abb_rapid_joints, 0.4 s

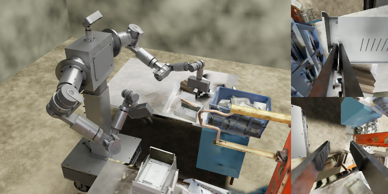R joints 137 -85 -130 -103 20 113 -32, 376 -72 178, 42 27 -87, 90 0 44, 40. L joints 24 86 -68 -49 -16 115 72, 636 340 180, 0 1 -100, -98 20 0, 2. Camera 864 -1474 1404, -28 78 -56, 94 34 0
T_ROB_R: MoveAbsJ [136.9,-84.7,-130.2,-102.8,19.8,113.1,-32.0], vmax, fine, tool0;
T_ROB_R: g_MoveTo 39.7;
T_ROB_L: MoveAbsJ [24.5,86.0,-67.7,-49.3,-16.4,115.1,72.3], vmax, fine, tool0;
T_ROB_L: g_MoveTo 2.0;

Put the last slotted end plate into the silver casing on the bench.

T_ROB_R: g_MoveTo 38.3;
T_ROB_L: MoveAbsJ [29.8,86.2,-66.3,-41.1,-15.7,101.7,73.3], vmax, fine, tool0;
T_ROB_L: g_MoveTo 0.0;
